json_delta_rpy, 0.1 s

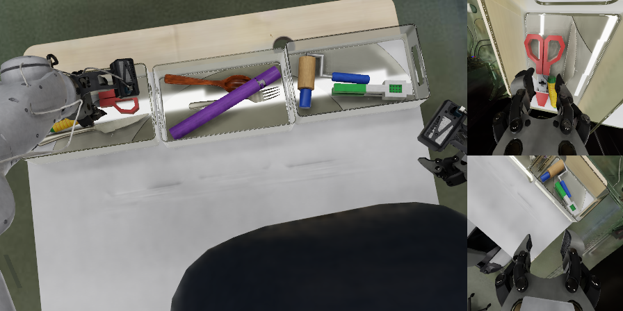R 294 -315 211, 41 39 -82, 70 -71 2, 60. L 503 253 45, 17 -21 -96, -98 -6 -17, 38. Camera 187 34 1117, 16 -2 -99, -15 -99 0

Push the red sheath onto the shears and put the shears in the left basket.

{"right": {"position": {"x": 0.8, "y": -4.4, "z": -3.0}, "rotation": {"roll": -0.5, "pitch": 1.0, "yaw": -1.5}}, "left": {"grip": 0.33}}
